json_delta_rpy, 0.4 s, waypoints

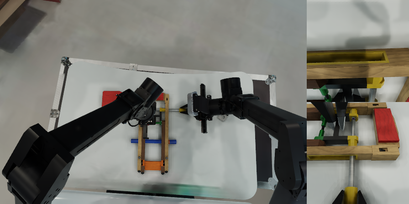R 371 -99 15, -4 83 -56, 100 4 0, 14. L 342 14 16, 2 -25 -97, 100 4 1, 8. Camera 226 3 759, 22 1 -98, 7 -100 0

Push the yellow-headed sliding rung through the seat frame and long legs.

{"right": {"position": {"x": 0.6, "y": 10.8, "z": -0.1}, "rotation": {"roll": 0.2, "pitch": -0.8, "yaw": 0.1}, "grip": 0.00}, "left": {"position": {"x": 0.1, "y": -0.1, "z": -0.2}, "grip": 0.00}}
